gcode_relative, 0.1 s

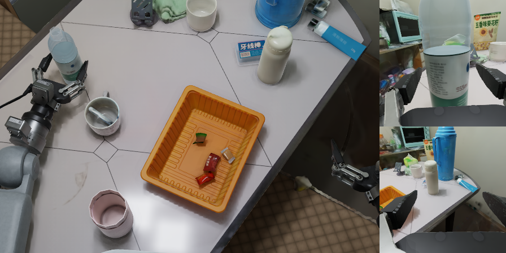R 433 -325 222, 93 26 -26, 27 -96 0, 100. L 636 312 89, 97 -24 -1, -24 -97 1, 83. Camera 46 -29 1132, 38 3 -92, 9 -100 0

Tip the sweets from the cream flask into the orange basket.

T1 G91 G1 X19.9 Y4.6 Z-14.0 A0.2 B-0.3 C3.1 S100.4
T2 G91 G1 X-1.7 Y0.3 Z-0.9 A0.0 B0.2 C-0.1 S100.1
